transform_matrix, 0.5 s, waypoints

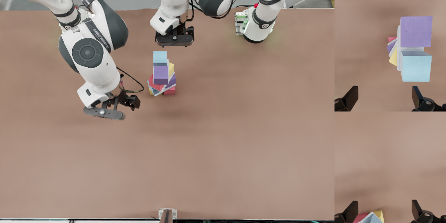R 574 -162 307, 0 0 -100, -16 -99 0, 86. L 307 39 315, -7 1 -100, 0 -100 -1, 86. Camera 856 27 1053, -33 -2 -94, 0 100 -2
right matrix: 0.987 -0.163 -0.003 0.574 -0.163 -0.987 0.003 -0.162 -0.004 -0.002 -1.000 0.307; gripper: 0.086
left matrix: 0.998 -0.003 -0.069 0.307 -0.002 -1.000 0.011 0.039 -0.069 -0.011 -0.998 0.315; gripper: 0.086

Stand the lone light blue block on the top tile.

left matrix: 0.999 0.025 -0.033 0.275 0.025 -1.000 0.001 0.106 -0.033 -0.002 -0.999 0.316
